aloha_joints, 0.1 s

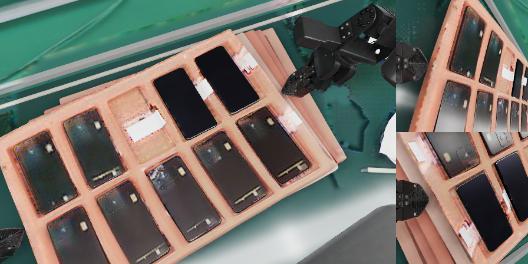R joints -5 -58 11 -116 -3 51 64, 423 -301 102, 19 39 -90, 89 -45 0, 0. L joints 14 56 5 -101 16 12 -62, 387 317 95, 29 -68 -67, -92 -39 0, 0. Camera 152 56 839, 34 -17 -93, -45 -89 0
[0.244, 0.973, 0.079, -1.757, 0.285, 0.211, -1.084, 0.00, -0.085, -1.004, 0.191, -2.024, -0.057, 0.892, 1.117, 0.00]

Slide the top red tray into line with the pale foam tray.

[0.232, 0.961, 0.069, -1.779, 0.292, 0.220, -1.089, 0.00, -0.087, -0.990, 0.199, -2.047, -0.061, 0.892, 1.120, 0.00]
